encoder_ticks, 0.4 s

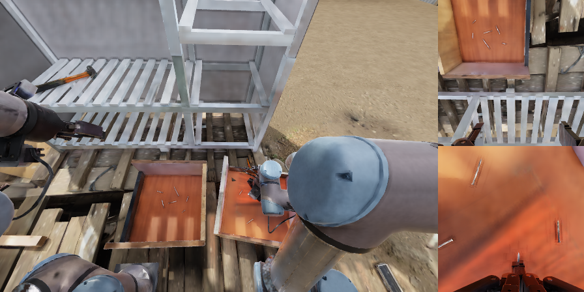R joints 84 -68 145 -171 -90 37, 383 -218 66, 9 -3 -100, 67 74 4, 1. L joints 71 -126 112 -103 -81 -16, 378 367 553, 47 0 -88, 0 100 0, 87. Camera 86 3 897, 59 -2 -81, -2 -100 1
3005,1270,3694,104,1019,2468,1,2858,617,3326,879,1125,1870,87

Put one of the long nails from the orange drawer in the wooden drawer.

3006,1262,3693,111,1018,2469,0,2858,617,3326,879,1125,1870,87
